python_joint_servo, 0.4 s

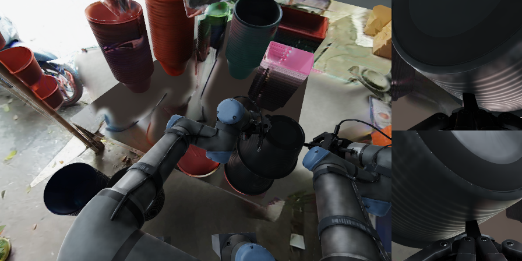R joints -127 -89 -122 -40 121 -107, 399 -498 402, 53 24 -81, 83 -33 45, 0. L joints -115 -104 -107 -30 67 85, 484 -285 401, 23 -53 -82, -83 32 -45, 0. Camera 126 -4 1070, 47 -4 -88, -4 -100 2
right.servo_j([-2.215, -1.550, -2.134, -0.695, 2.107, -1.864])
right.gripper.move(0.000)
left.servo_j([-2.011, -1.823, -1.867, -0.529, 1.175, 1.490])
left.gripper.move(0.000)

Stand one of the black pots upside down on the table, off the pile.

right.servo_j([-2.217, -1.550, -2.075, -0.756, 2.116, -1.869])
left.servo_j([-2.022, -1.823, -1.805, -0.584, 1.172, 1.483])
